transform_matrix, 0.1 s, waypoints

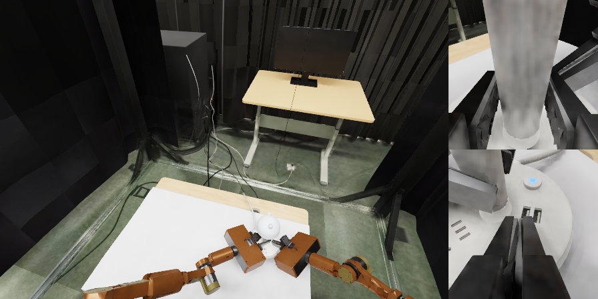R 581 -210 53, 61 54 -58, 66 -75 1, 0. L 595 -171 64, 46 -85 -28, -88 -48 0, 21. Base. Camera 163 0 891, 77 0 -64, 0 -100 1
right matrix: 0.429 0.662 0.614 0.581 0.388 -0.749 0.536 -0.210 0.815 0.008 -0.579 0.053; gripper: 0.000
left matrix: 0.131 -0.880 0.457 0.595 -0.243 -0.475 -0.846 -0.171 0.961 0.000 -0.275 0.064; gripper: 0.021
base: 0.000 0.000 0.000

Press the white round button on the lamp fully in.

right matrix: 0.434 0.660 0.613 0.582 0.389 -0.751 0.533 -0.210 0.812 0.008 -0.583 0.050
left matrix: 0.132 -0.878 0.460 0.596 -0.260 -0.479 -0.838 -0.169 0.956 -0.009 -0.292 0.061; gripper: 0.000
base: 0.000 0.000 -0.001
